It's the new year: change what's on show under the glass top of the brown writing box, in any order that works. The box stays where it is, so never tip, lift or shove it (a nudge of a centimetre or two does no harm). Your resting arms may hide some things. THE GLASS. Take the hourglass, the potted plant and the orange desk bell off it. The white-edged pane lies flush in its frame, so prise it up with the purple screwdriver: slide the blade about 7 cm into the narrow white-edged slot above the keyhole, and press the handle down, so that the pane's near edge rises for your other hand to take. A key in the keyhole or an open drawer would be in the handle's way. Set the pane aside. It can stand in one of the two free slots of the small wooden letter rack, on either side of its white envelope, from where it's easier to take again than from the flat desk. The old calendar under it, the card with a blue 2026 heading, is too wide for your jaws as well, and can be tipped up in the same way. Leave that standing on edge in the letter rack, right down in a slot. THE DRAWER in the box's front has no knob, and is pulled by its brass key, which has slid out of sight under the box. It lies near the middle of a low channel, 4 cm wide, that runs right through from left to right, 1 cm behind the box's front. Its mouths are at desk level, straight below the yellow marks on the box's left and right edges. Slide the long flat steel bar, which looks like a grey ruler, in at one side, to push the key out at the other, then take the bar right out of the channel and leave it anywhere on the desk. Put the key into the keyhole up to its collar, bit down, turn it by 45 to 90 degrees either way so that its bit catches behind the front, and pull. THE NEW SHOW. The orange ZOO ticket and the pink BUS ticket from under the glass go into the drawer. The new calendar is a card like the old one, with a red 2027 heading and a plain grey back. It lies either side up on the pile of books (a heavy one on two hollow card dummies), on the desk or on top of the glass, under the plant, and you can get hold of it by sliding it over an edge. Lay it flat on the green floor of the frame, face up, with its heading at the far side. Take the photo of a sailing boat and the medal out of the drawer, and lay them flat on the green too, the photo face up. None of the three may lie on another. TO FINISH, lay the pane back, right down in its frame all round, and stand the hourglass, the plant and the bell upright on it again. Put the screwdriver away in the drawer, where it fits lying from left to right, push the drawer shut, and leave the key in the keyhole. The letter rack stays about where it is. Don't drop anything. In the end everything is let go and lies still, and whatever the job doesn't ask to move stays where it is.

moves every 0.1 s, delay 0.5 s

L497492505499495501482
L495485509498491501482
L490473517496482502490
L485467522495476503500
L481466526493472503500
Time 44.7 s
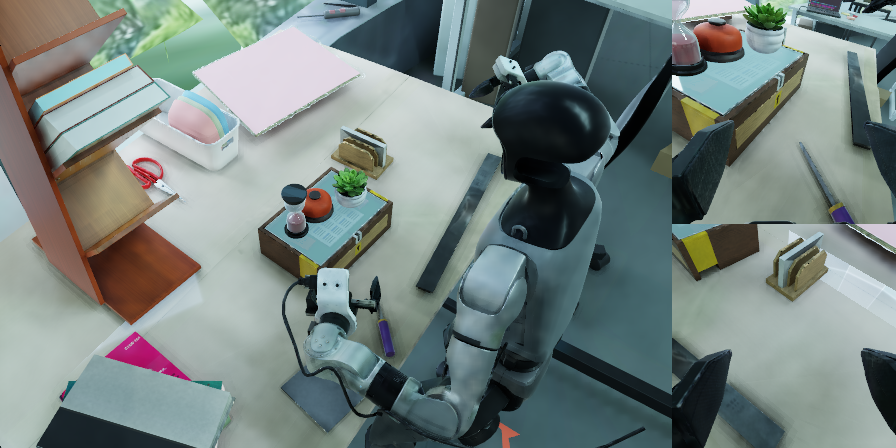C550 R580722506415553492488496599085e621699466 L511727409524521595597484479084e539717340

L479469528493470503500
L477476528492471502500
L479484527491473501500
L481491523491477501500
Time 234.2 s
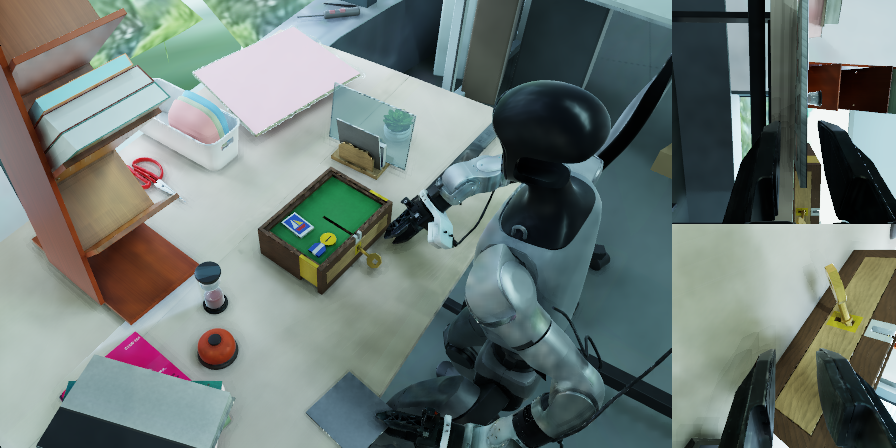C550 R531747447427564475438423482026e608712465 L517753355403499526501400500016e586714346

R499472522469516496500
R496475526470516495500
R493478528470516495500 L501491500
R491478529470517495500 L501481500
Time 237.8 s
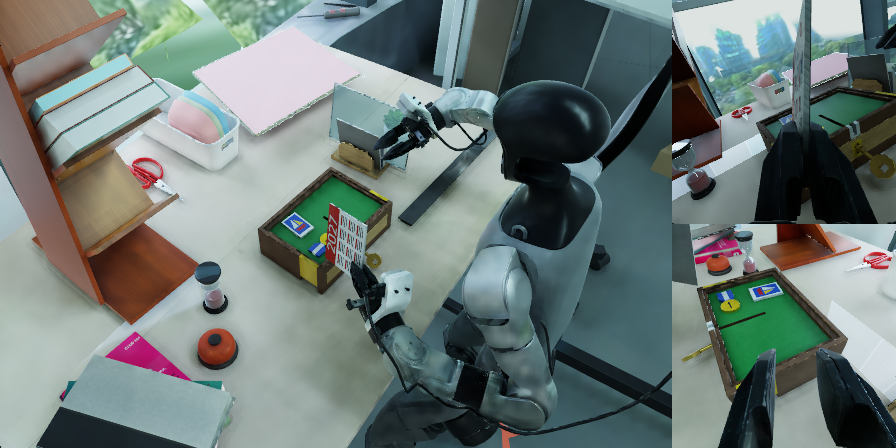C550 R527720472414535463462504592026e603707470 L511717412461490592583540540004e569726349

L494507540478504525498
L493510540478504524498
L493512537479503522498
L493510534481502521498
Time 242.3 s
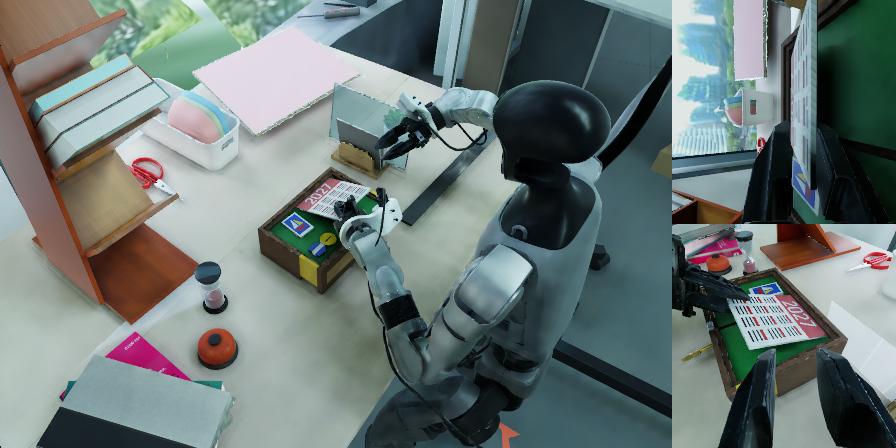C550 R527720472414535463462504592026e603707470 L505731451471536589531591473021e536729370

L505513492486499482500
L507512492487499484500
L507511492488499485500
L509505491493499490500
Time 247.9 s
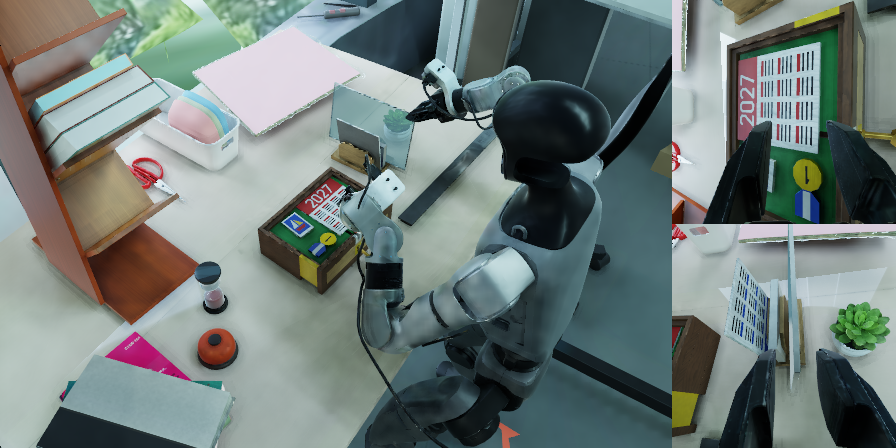C550 R542719499427558537557520580026e608705469 L512727444494572569564555447034e523720378

R486507507
R490504505
R494501502
R496498500
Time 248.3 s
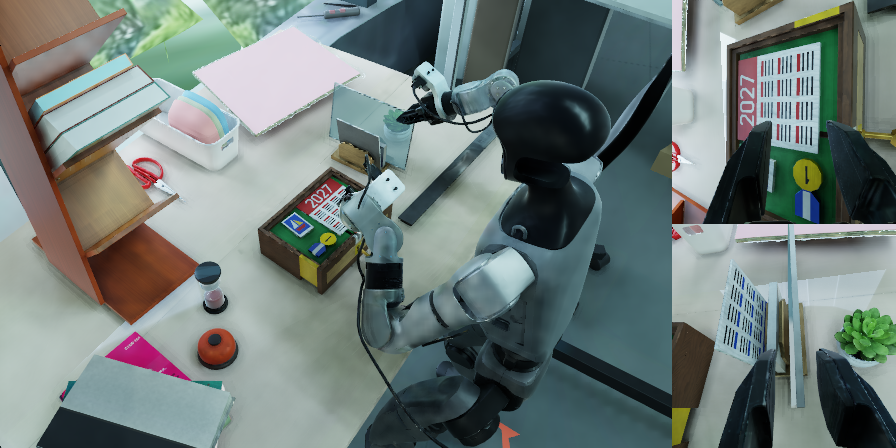C550 R538723502428558537557520580026e604706470 L512727444494572569564555447034e523720378

R496496499
R496495500
R496495500
R497497500
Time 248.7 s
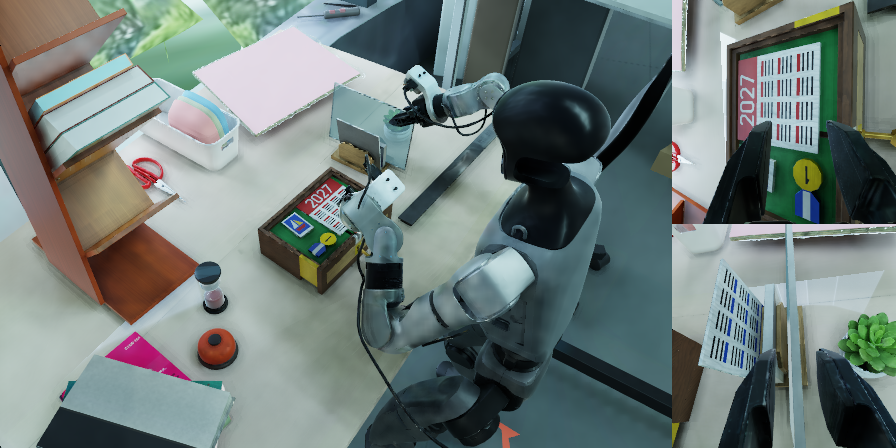C550 R535726503428559537558520579026e602706470 L512727444494572569564555447034e523720378

R498498500
hold
hold
hold
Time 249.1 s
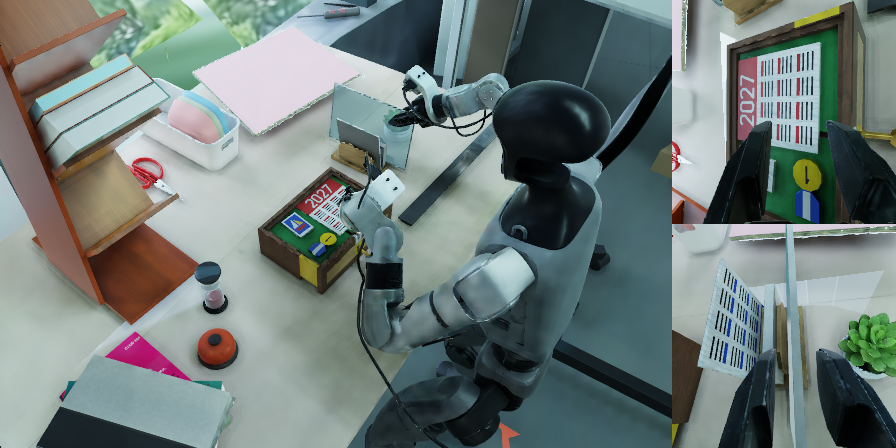C550 R535726504428559537557520579026e602706470 L512727444494572569564555447034e523720378

R500500499500500500474
R500500499500500500474
R500500500500500500487
hold
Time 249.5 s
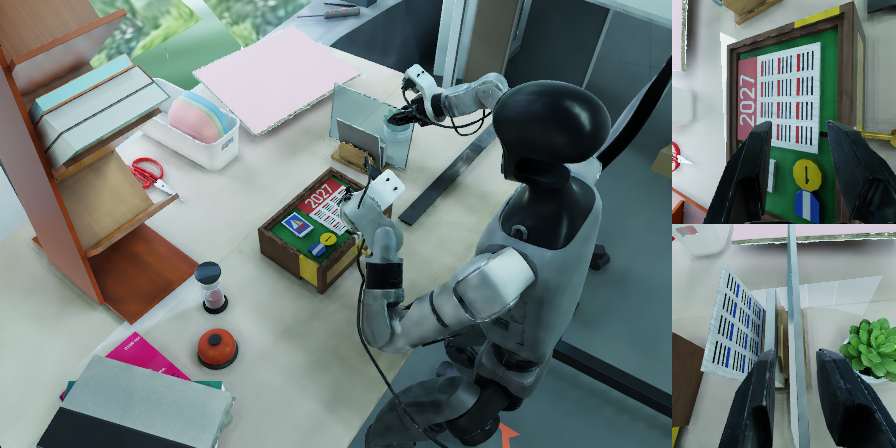C550 R534725504428558538557520580026e601706470 L512727444494572569564555447034e523720378

hold
hold
hold
hold
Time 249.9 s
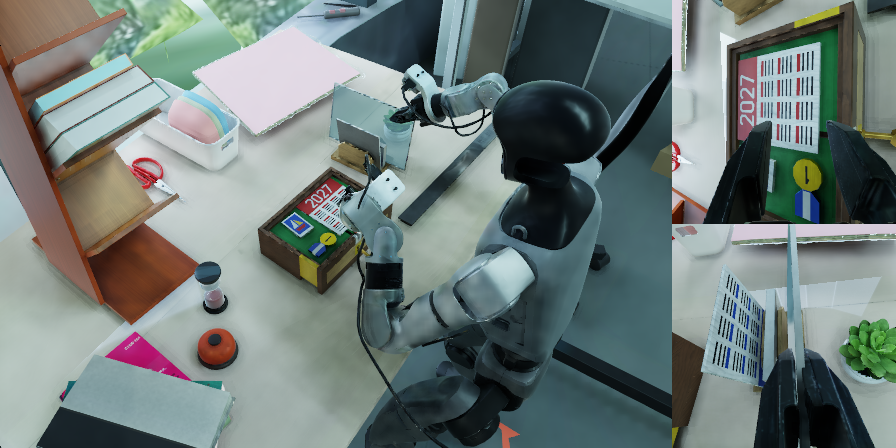C550 R534725504428558538557519580004e601706470 L512727444494572569564555447034e523720378

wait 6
R501492501
R502484502
R503475503
R502467505
R501463507501501503497
R501464506501501503497
R502466505
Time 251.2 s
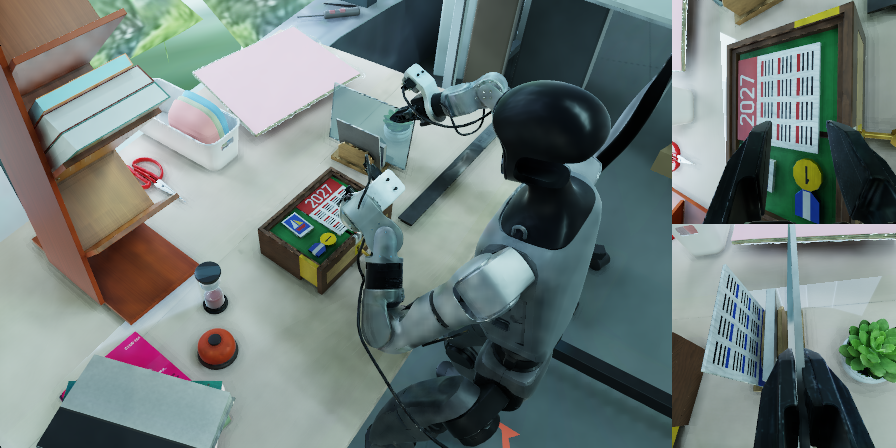C550 R535725504428559537557519580004e601705471 L512727444494572569564555447034e523720378

R502466505
R502470505
R501474505
R500483503e503487502
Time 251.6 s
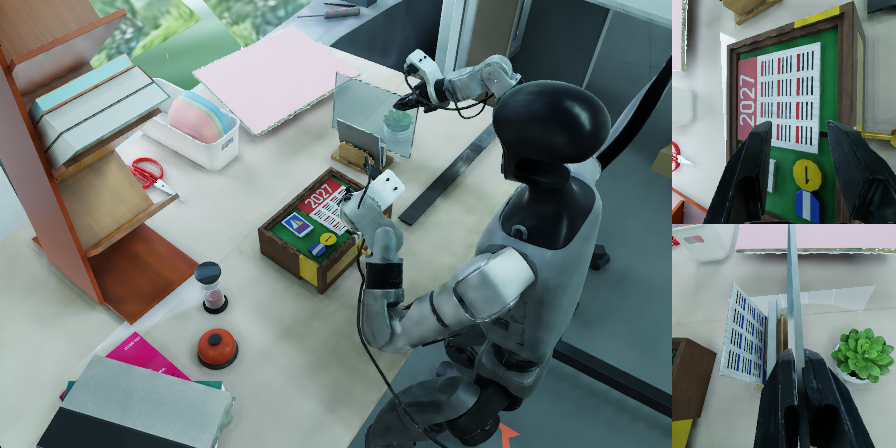C550 R536715505429560537557519580004e600700473 L512727444494572569564555447034e523720378

R500489502e504491501
R499493501
R497494500
R498494501
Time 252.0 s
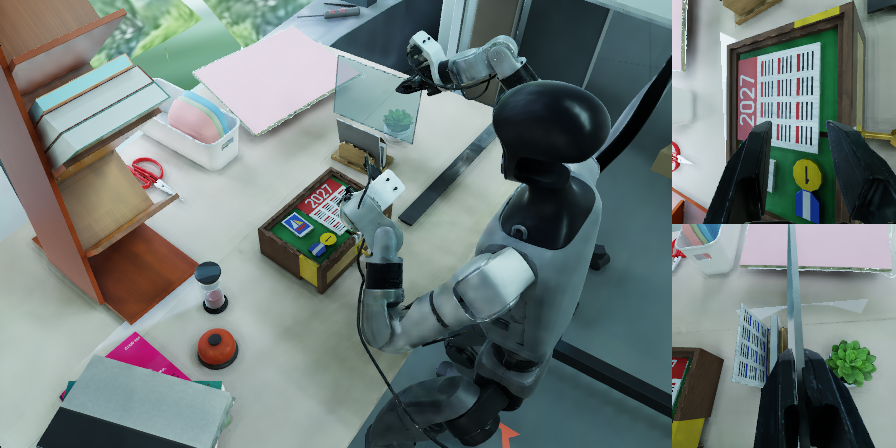C550 R536707506429560537557519580004e598695474 L512727444494572569564555447034e523720378

R498494501
R499495501
R499496501
R499497501
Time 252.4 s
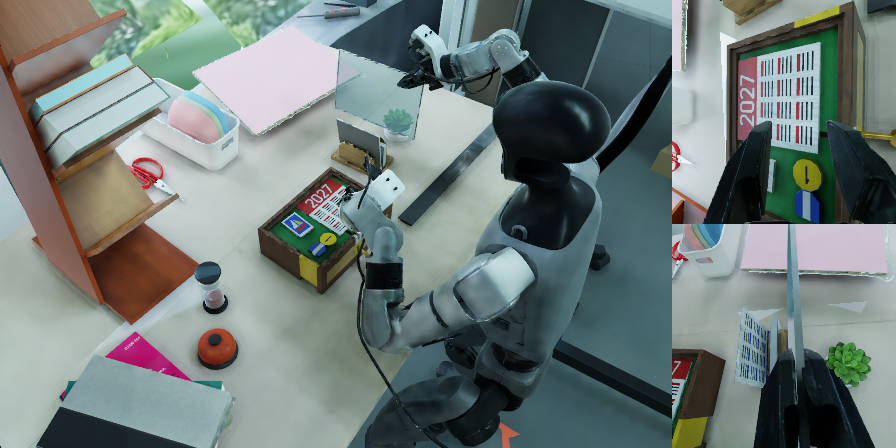C550 R537705506429560537557519580004e599692475 L512727444494572569564555447034e523720378

R499498500
hold
hold
R498495495507496501497 L491501500503496496500
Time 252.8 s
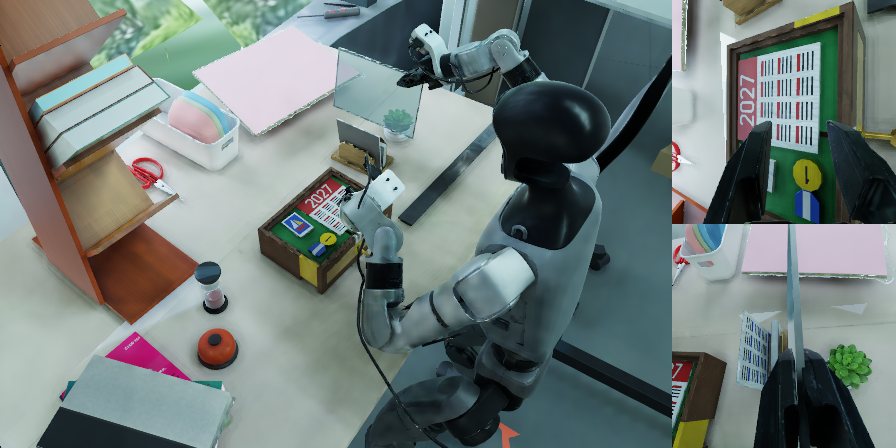C550 R537705506428559537557519580004e599692475 L512727444494572569564555447034e523720378

R496492489513492501497 L481503500506492492500
R494489484519489502497 L472504500509488488500
R494488484521489502497 L468505500510486486500e500501492
R493487482522489503497 L467504499511485486500e500500493
R493487483522489504497 L469504497510484486500
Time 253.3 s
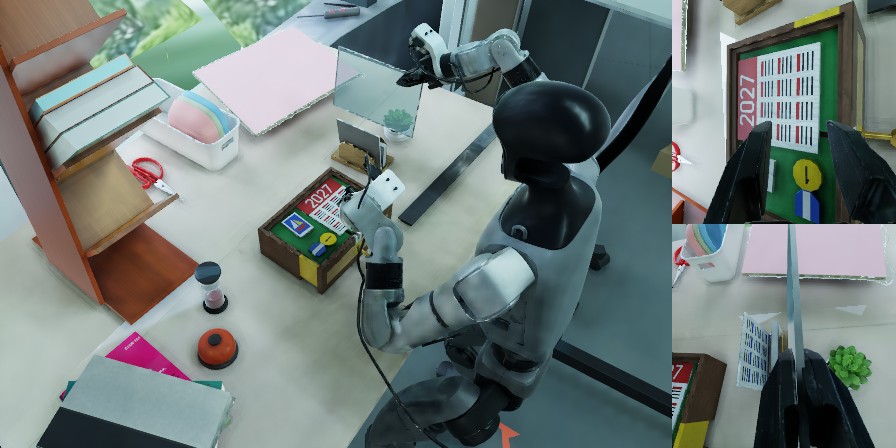C550 R536704506428558538557519580004e599692475 L512727444494572569565555447034e523720378

R493489482522489505497 L473501496510483485500
R493488483523489505497 L475499494510483486500
R492488482523489505497 L477497490509482486500
R492490482523489505497 L480494487508482486500
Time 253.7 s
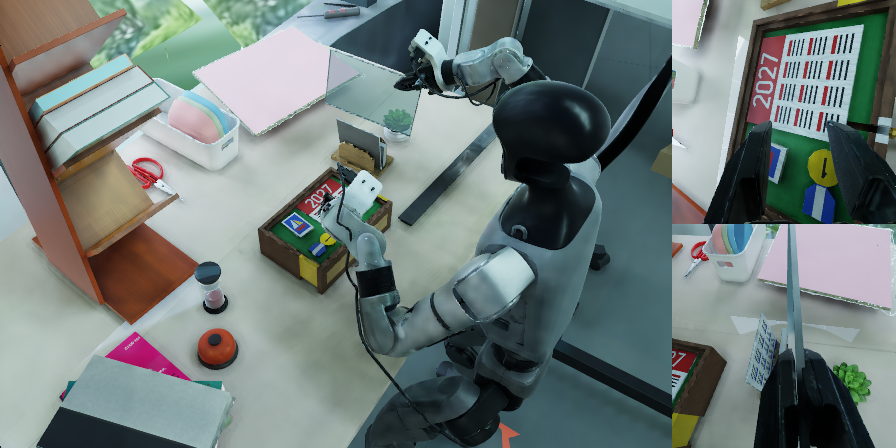C550 R534702500421548538543500590004e604694474 L501728445492565576579550465034e524721377

R493495481522488504497 L482489483507482485500
R493496481522488504497 L485484480507483484500
R492495480522488504497 L488479476506484483500
R491497479521487504497 L489475472506484483500
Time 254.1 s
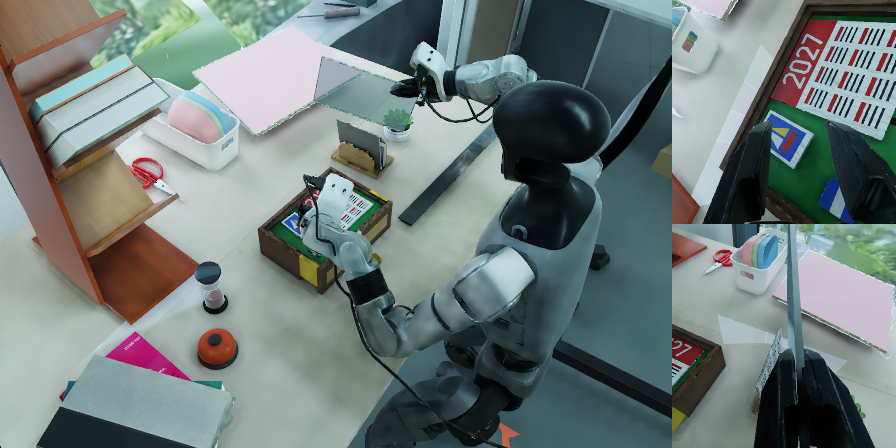C550 R532700494414537535530482594004e608696473 L493728444487558580590541485034e524722376

R492501479521487503497 L492475472504486484500
R492504479521487503497 L493477473503488485500
R492506478521486503497 L495483478502491488500e484481484
R491508477520486502497 L496487483501494490500e487483484
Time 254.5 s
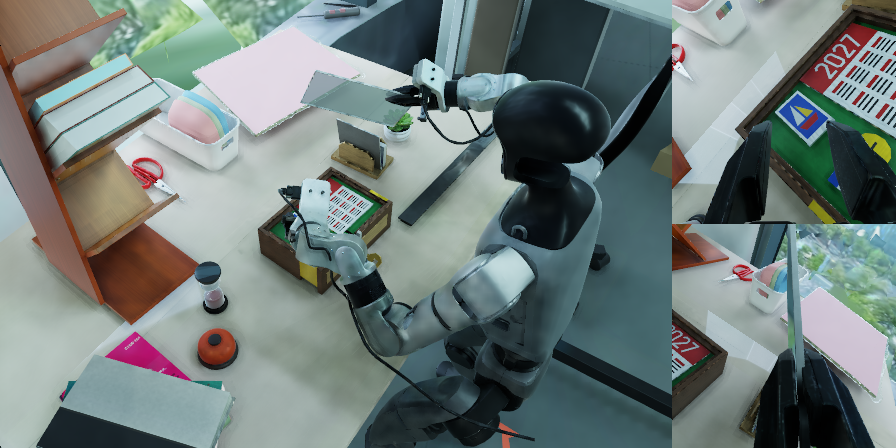C550 R530699487407525528516460590004e611697472 L487723438480554582597524508034e524721377

R490512477520486502497 L501494492501498493500
R490514478520486501497 L502498498501499496500
R489516476520486502497 L501502500
R489519475519485501497
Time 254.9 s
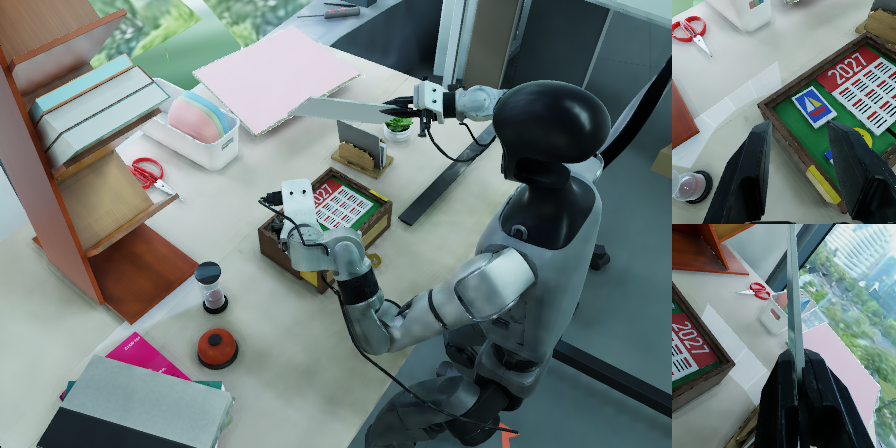C550 R526699479403517515502440580004e612697471 L483714429476554580597507524034e519716375

R488525474519486501497
R488528475519486501497
R487532475518486501497 Le499498495
R487533476518487501497 Le499497494
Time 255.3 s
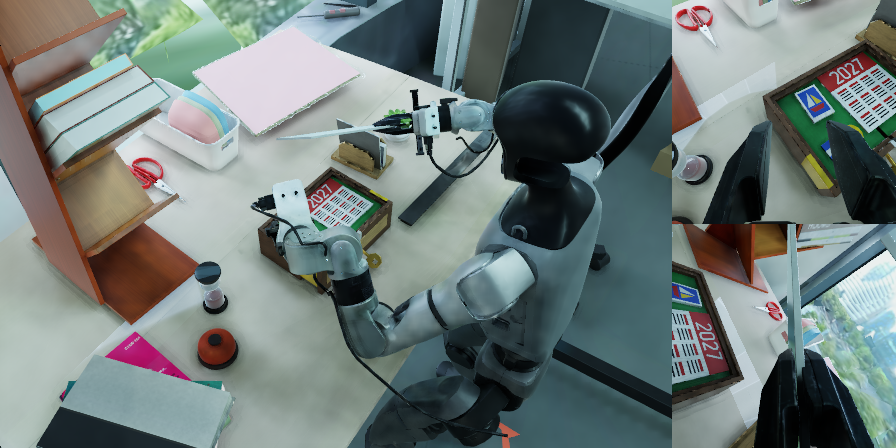C550 R523703471401514498488424563004e611699471 L483711426477555580596500528034e516712371

R490532482513490501497
R493529488509494502497
R496524496505498502497
R497520499502500502497
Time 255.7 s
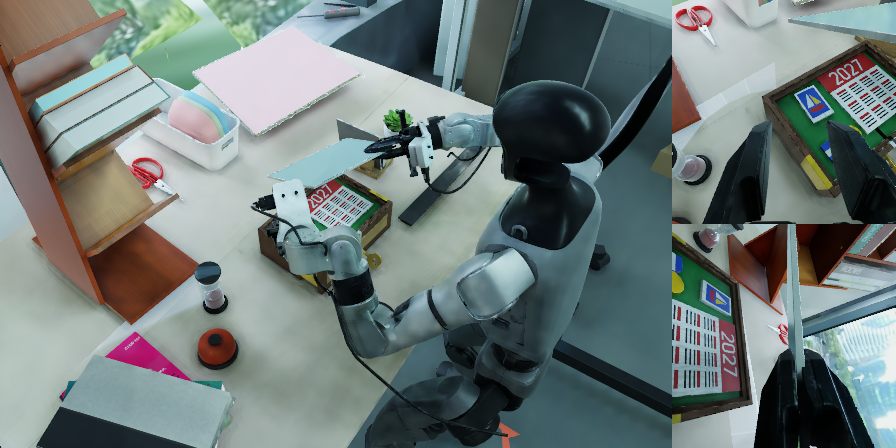C550 R518710462403515482478412542004e607702471 L482711426477555580596500528034e516712371

R498511502
R499505502
R499501501
R499500500499502502497
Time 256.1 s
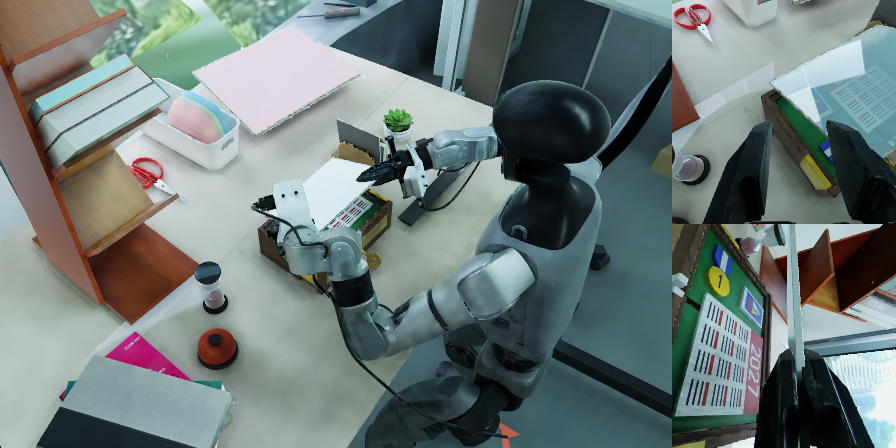C550 R515722456406520471473407523004e602705470 L483712426477555580596499528034e516712370

R499500501499502502497
R499499501498502502497
hold
hold
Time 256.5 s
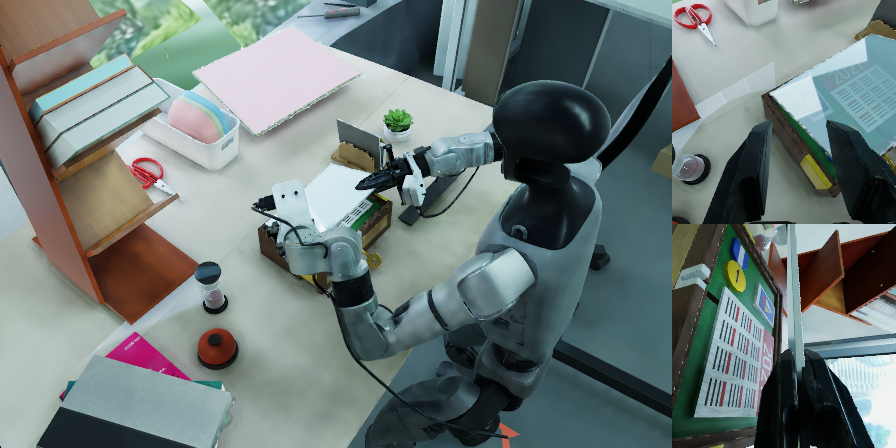C550 R515725456406520471473406522004e601706470 L483712426477555580596499528034e516712370

hold
hold
hold
hold
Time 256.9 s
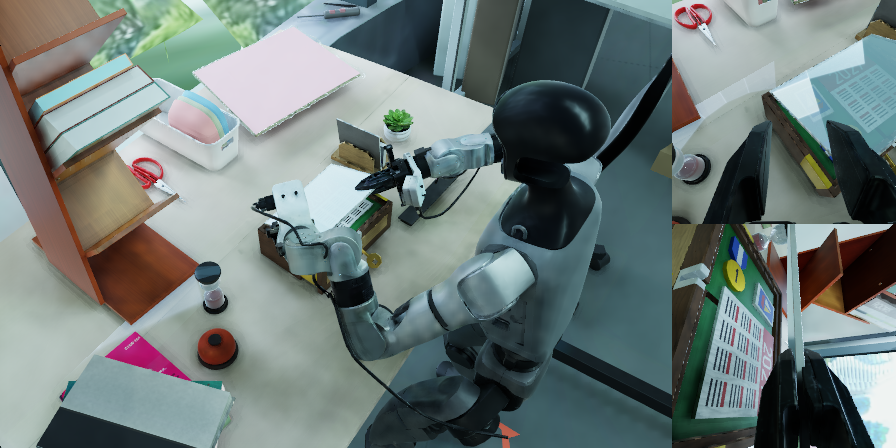C550 R515725456406519472475406523004e601707470 L483712426477555580596499528034e516712370

R499502500
R499505499
R500506500
R501509499
R501511498501499500497
R500509499
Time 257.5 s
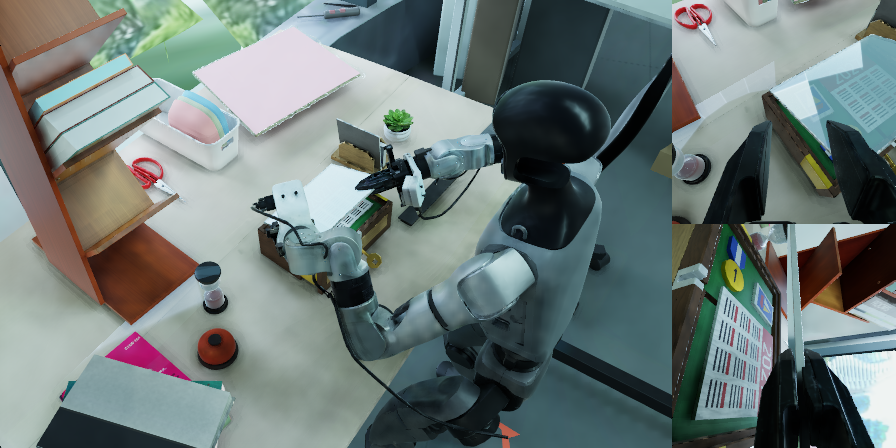C550 R515725456406518473475406524004e601707469 L483712426477555580596499528034e516712370

R501507499
R501504499
R501503499
R501503499
